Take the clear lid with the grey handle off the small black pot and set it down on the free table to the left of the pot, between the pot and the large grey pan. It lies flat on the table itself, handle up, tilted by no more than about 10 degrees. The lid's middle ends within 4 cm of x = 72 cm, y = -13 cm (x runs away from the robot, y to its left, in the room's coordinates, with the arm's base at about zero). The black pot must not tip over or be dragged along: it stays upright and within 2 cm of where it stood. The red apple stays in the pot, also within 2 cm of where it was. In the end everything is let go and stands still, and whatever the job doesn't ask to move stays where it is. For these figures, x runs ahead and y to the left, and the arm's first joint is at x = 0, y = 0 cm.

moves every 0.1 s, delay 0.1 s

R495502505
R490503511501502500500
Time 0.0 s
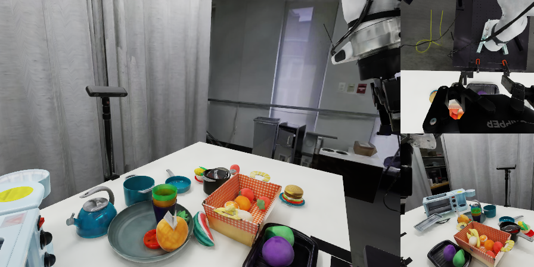C515 R611522363529594479449497414088e659444281

R478507525502505501500
R466509537503508501500
R451513553503513502500
R441517565504517502500
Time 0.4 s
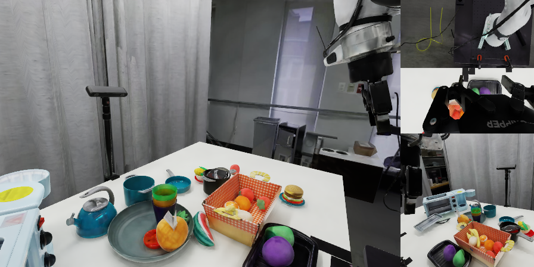C515 R604525369526595481445499416088e653442287

R434521574505521501500
R431523578505524501500
R430525580506527501500
R430526581507528502500
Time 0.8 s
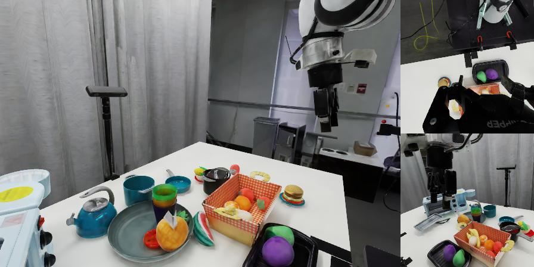C515 R588531386520596483431501428088e639439300

R430527581508529502500
R431528581508530503500
R431529580509530503500
R432531580509530503500
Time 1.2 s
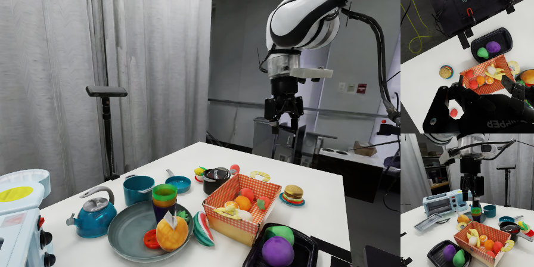C515 R568539407512598486414504450088e622443318

R433533580509530503500
R433535579508529503500
R434537578508527502500
R435539577508525502500
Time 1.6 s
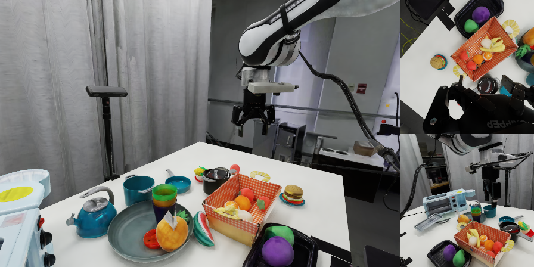C515 R549549427505600492403504477088e607453332

R441538571507521502500
R446536566506517502500
R455530556504513502500
R462525549504511502500
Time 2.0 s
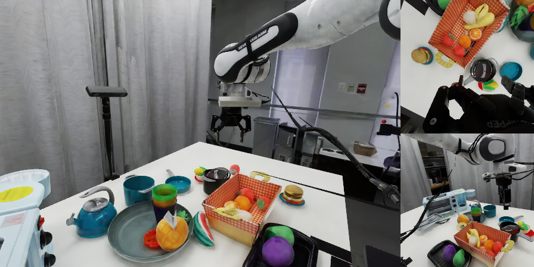C515 R533561444503600498400503496088e594469345

R472517536502508501500
R479511527501506501500
R486504517500504501500
R491499510
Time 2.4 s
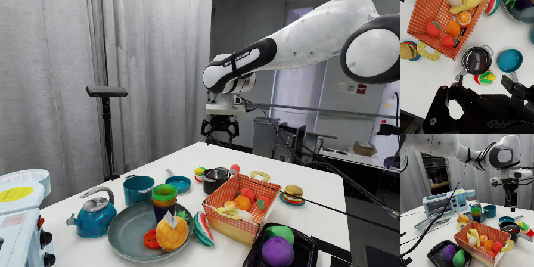C515 R525568454502600501400502504088e589483353

R495497506
R497496503
R498496501
R498497500
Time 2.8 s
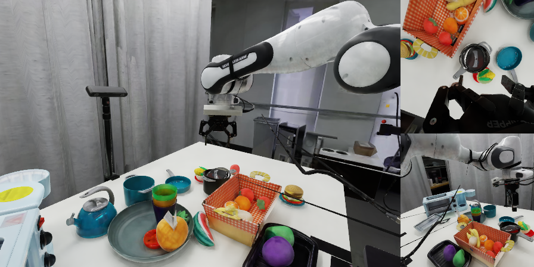C515 R524568456502600502400502504088e588486354

R498498500
hold
hold
hold
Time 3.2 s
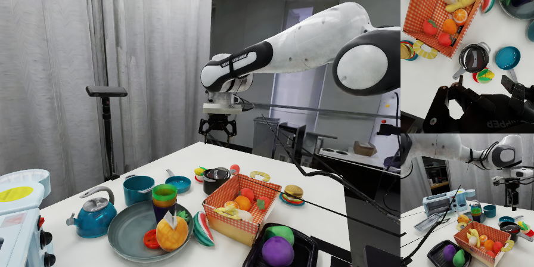C515 R523567456501600501400501506088e588487355

hold
hold
hold
hold
R500505497501500497460
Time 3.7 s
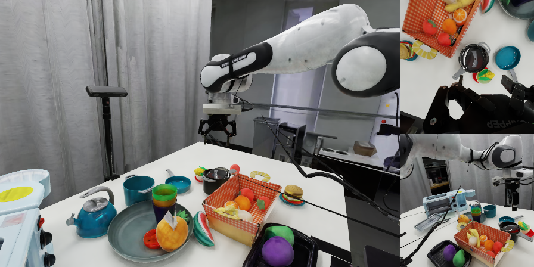C515 R523568456501600501400501506088e588487355

R499511495502500495460
R499525491506500486460
R500536488511500477463
R502546489515500470473
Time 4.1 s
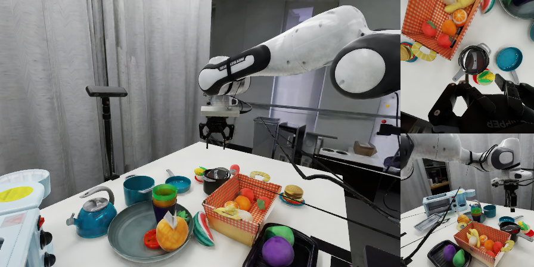C515 R523572454508600503401508507056e585490353

R502550490517500468482
R505546496514499475492
R507539503510499483500
R510527509507499490500
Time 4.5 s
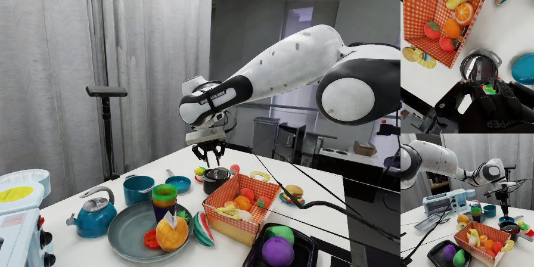C515 R522587448531594513405530509038e577497349

R511518513505499495500
R509509513504499497500
R505506511504498498500
R503503510504498498500
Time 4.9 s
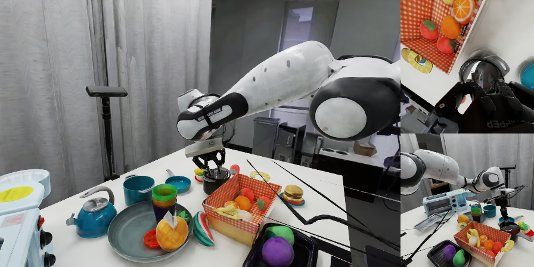C515 R524594449536592514407535511038e575503349

R502503510504498498500
R502502509504498499500
R502500509504498499500
R502499509504498499500
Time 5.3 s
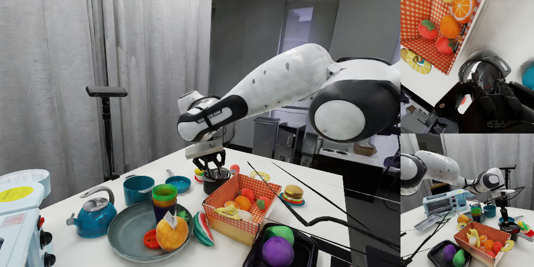C515 R524596449536592515407535511038e575503350

R502498508504498498500
R502498508503498498500
R502498508503498498500
R502499507503498499500
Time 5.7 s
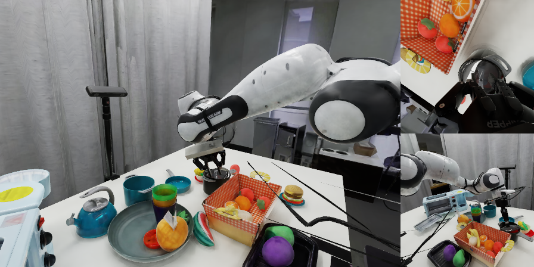C515 R525595450537592515407535511038e575504350

R501500505502498499500
R501500502
hold
hold
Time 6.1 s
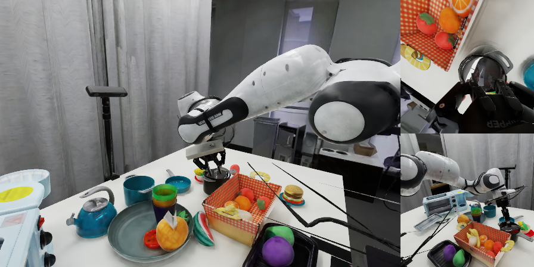C515 R525595451537591518407536510038e575504350

hold
R500500499500500500463
R501500499500500500463
R501501499500500500466
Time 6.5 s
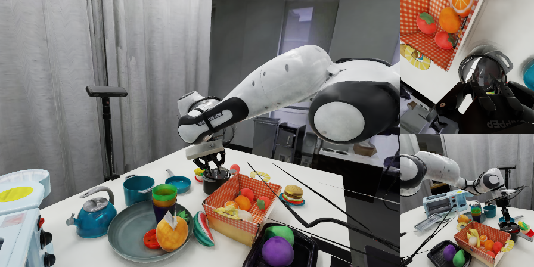C515 R525595451537591518407536510029e575504350

R501501499500500500476
R501500499500500500486
R501500499500500500488
R501500499500500500488
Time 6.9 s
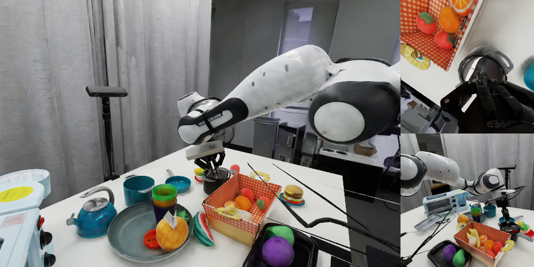C515 R525595452537591519407536510012e575503349

R501500498499500500488
R501497498
R502494497
R504486496
R505477495
R504465495499500501490
R504455495498500502490
R501453492497500505490
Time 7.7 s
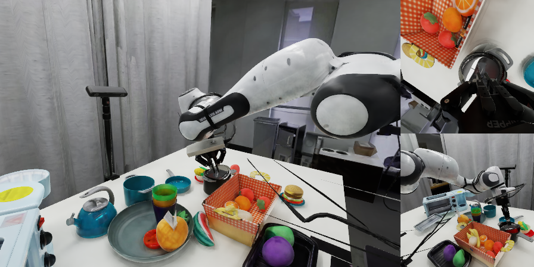C515 R525591452537591519407535511012e575500349

R500455489495499507490
R491463479492499510490
R481470469490499513490
R468482458487499518490
